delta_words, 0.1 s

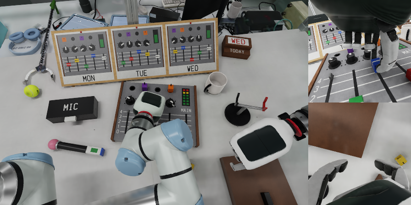R 307 629 89, 0 100 0, -93 0 -37, 49, tips 29 99 208, 31 161 208, 11 102 144, -14 105 142, -31 108 141. L 3 708 294, 1 100 2, 8 -2 100, 25, tips -29 99 210, -31 138 211, -14 98 148, 10 103 143, 26 109 141. Camera 779, 0 89 46, 100 0 0

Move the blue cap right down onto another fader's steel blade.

R right 0 tipaway 0 open 4t500501500i500499500 L left 1 down 3 near 1 tipaway 0 close 15t500499500l500500500
